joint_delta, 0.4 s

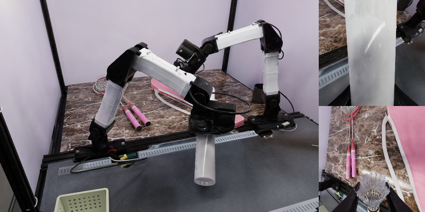R joints 70 102 83 -39 12 59, 209 6 157, 38 41 -83, 15 -91 -37, 49. L joints -126 115 91 -63 -43 -100, -133 15 125, 52 -43 -74, -47 -87 17, 62. Camera -764 375 618, 84 -24 -49, -28 -96 0

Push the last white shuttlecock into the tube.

R547312364511531625497 L500500500500500500493
